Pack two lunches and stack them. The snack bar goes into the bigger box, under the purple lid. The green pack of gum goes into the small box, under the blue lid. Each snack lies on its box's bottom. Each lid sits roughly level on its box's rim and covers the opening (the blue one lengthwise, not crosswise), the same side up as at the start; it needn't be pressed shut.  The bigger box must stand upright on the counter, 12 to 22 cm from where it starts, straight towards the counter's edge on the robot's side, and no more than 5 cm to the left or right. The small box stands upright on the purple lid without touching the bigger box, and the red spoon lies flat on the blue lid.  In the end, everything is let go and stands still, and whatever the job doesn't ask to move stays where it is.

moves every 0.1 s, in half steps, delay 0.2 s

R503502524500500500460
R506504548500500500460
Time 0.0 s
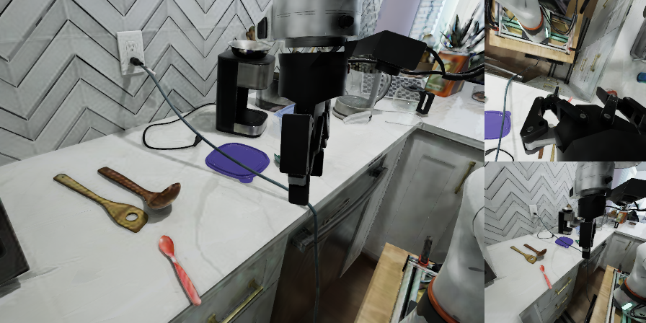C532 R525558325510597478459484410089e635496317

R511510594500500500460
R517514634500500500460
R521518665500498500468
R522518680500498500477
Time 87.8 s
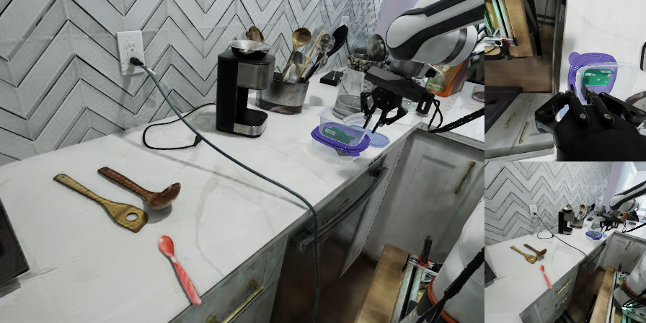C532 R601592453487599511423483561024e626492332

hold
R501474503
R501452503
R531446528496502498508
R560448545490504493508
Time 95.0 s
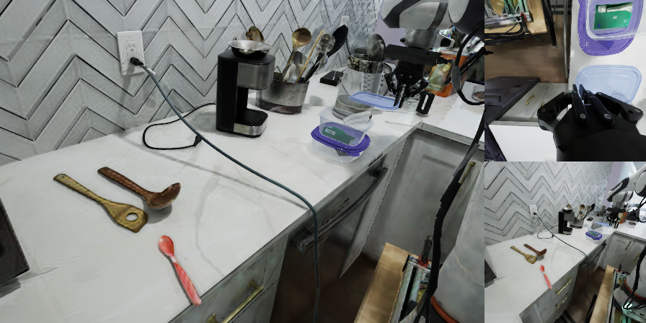C532 R627581475505600496427506568012e604495359

R379502395510486512490
R387502401511486513490
R404504417511488513490
R416504428510490510490
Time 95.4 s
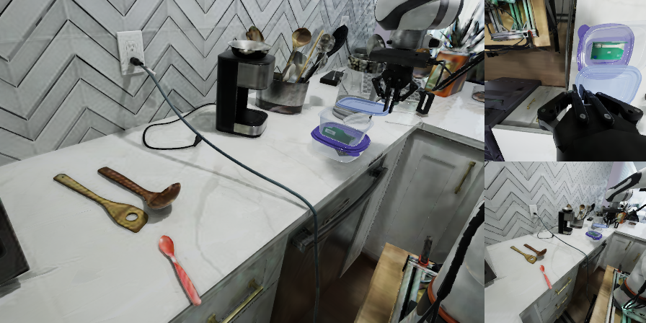C532 R613581462504600495423507564012e612492348

R437512448510492507490
R450520462508494506490
R466530479508496506490
R478536490509496505490
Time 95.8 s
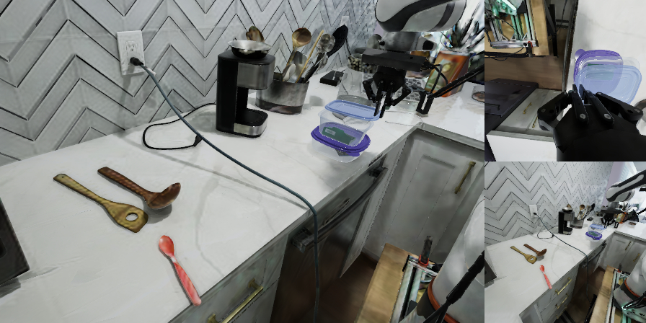C532 R603582452502600496421504561012e620491339

R485538499507498504490
R487538500507498504490
R487528502507498504490
R490520502507498504490
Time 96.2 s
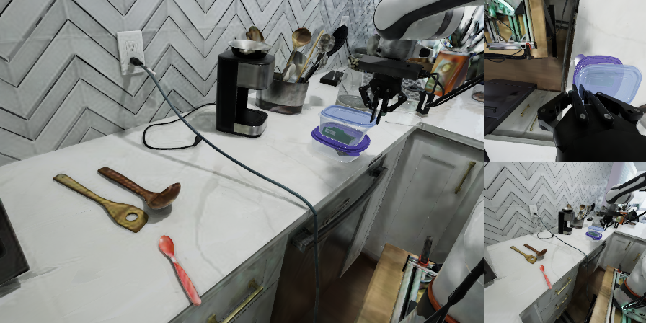C532 R602586451501600497420503560012e621491337

R493518501
R493516501
R494516499505500503514
R494514499504500502513
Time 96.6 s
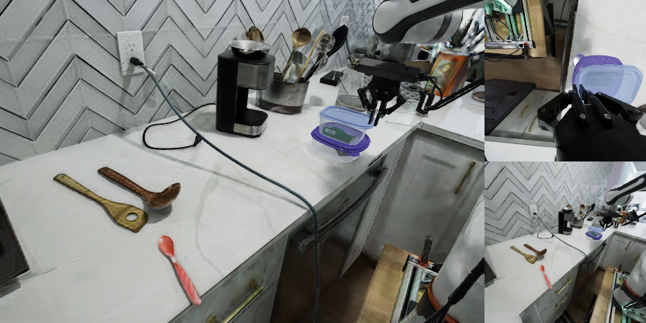C532 R602586451501600498420502560012e621491337

R496512498504500502513
R497506501
R497506501
R498504499
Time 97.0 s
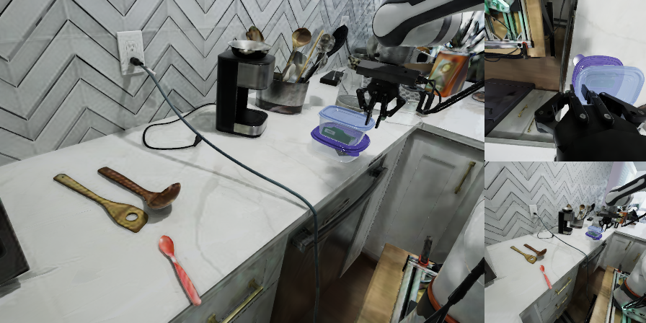C532 R601587451500600499420500560025e622491337

R498504499
R498504499
hold
hold
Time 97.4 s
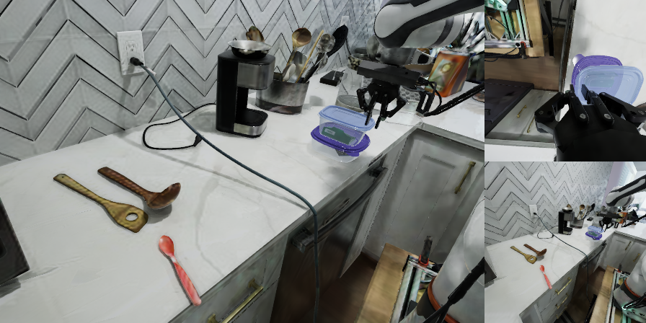C532 R601588451500600500420500560025e622491336

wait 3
R500480500
R500458500
R470446471498490499507
R442438442498482499507
R412440410500474500505
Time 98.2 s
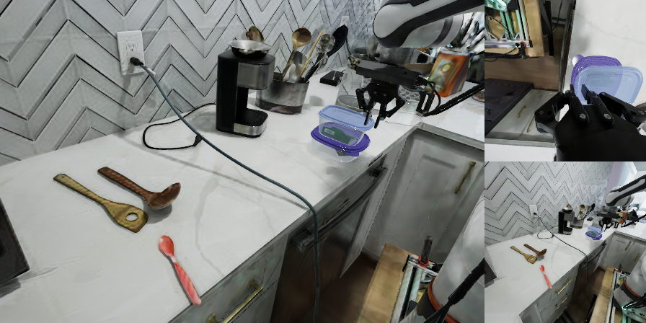C532 R598586450500600500419501558029e623491334

R396448385499468502500
R390460371501466503500
R388466366501464503500
R388474366501462503500
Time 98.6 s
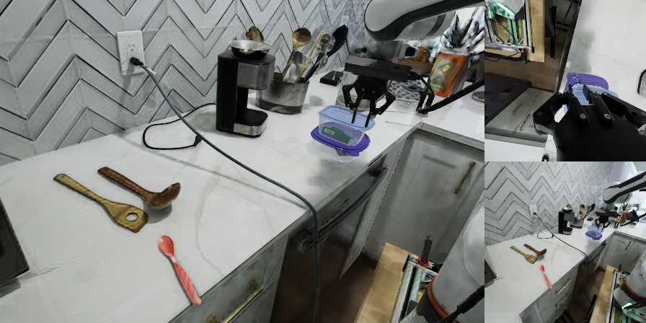C532 R583583438502600499412502547032e626492329

R390478367501462503500
R389484368500462504500
R387488367498462504500
R384494368497462505500
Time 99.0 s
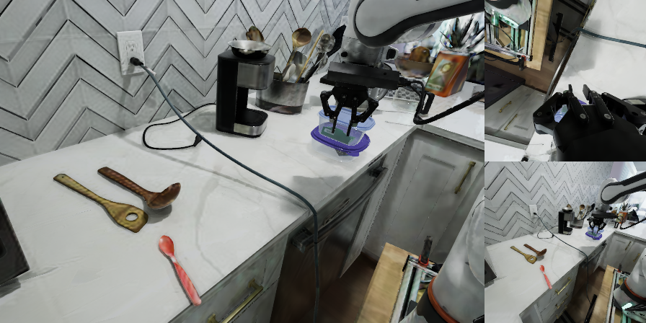C532 R565582420503600501404502528032e631494322

R381498371494462506500
R379502374494460506500
R375506377496460507500
R372508380496460507500
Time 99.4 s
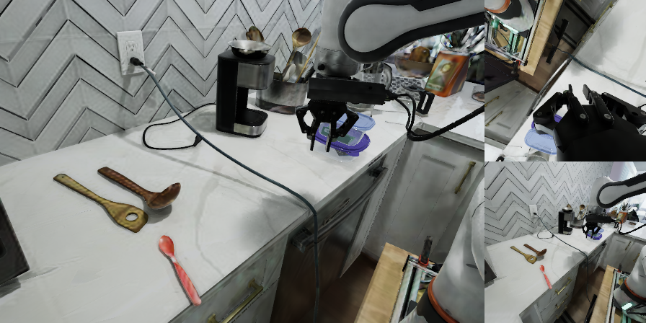C532 R548585400504600501400504508032e633495321

R368510382496462507500
R365510383496462507500
R362512386494462506500
R362512386495462504500
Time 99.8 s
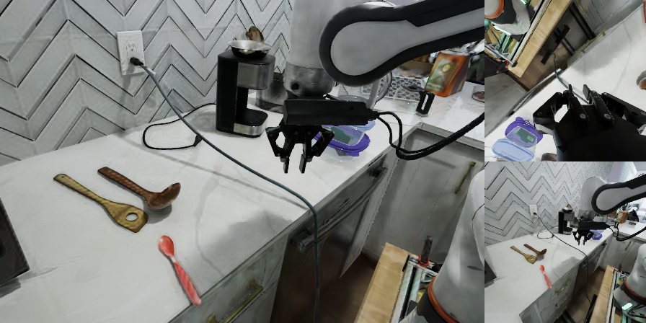C532 R528590379502600502401503484032e630493325

R357510385494462503500
R354512386494462503500
R350514386494464503500
R350522386495466502500
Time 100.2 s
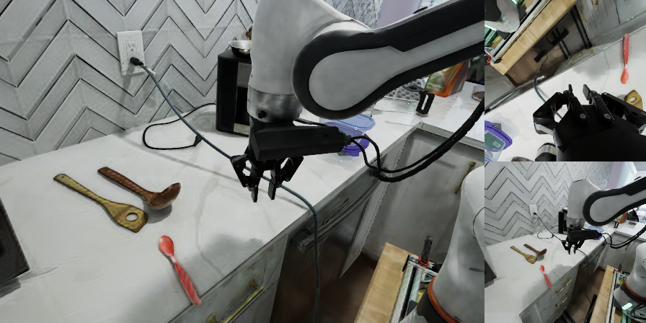C532 R513595364502600503405502468032e621491328

R350528386493468501500
R357532394493472501500
R364532403493476501500
R387522424493484501500
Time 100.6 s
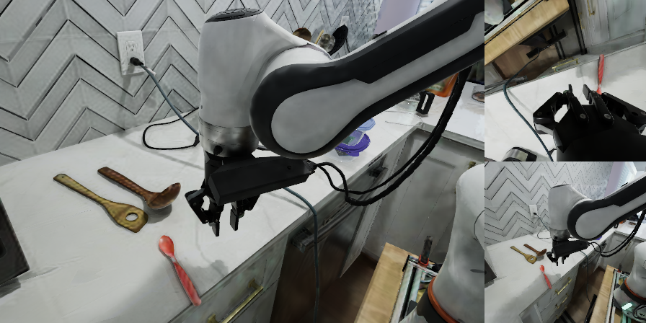C532 R496602347501600503412502452032e606490331

R407512441493488501500
R432496466495494502500
R451482481495498504500
R464474490
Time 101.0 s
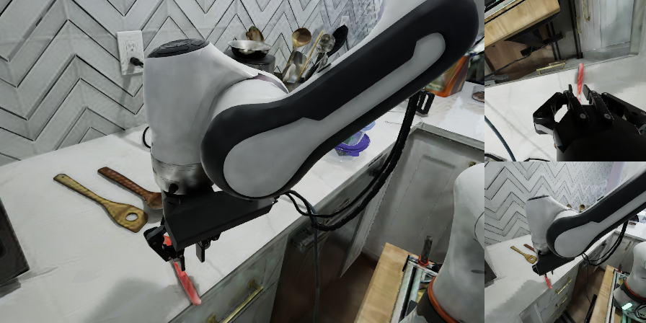C532 R484609337502600501416503445032e593491333

R472470494
R474470493
R474472493
R479476493
